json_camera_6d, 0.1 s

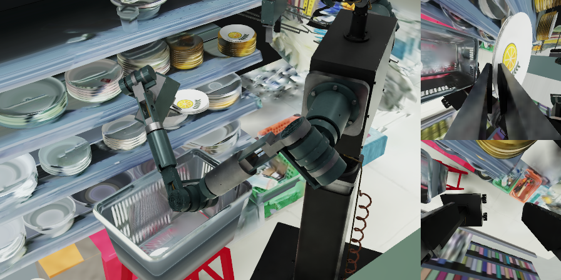R 227 -385 2112, 2 80 60, 40 -56 73, 80. L -106 -93 1798, 41 17 90, 41 -91 -1, 5. Camera 1086, 0 -80 -61
{"right": {"position": [0.227, -0.385, 2.112], "rotation": [-0.916, -0.222, 0.335, 0.401, -0.555, 0.729], "gripper": 0.080}, "left": {"position": [-0.106, -0.093, 1.798], "rotation": [-0.812, -0.377, 0.445, 0.414, -0.910, -0.015], "gripper": 0.005}}

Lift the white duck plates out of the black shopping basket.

{"right": {"position": [0.227, -0.384, 2.111], "rotation": [-0.916, -0.222, 0.335, 0.401, -0.554, 0.729], "gripper": 0.080}, "left": {"position": [-0.089, -0.169, 1.776], "rotation": [-0.811, -0.397, 0.431, 0.420, -0.906, -0.045], "gripper": 0.000}}
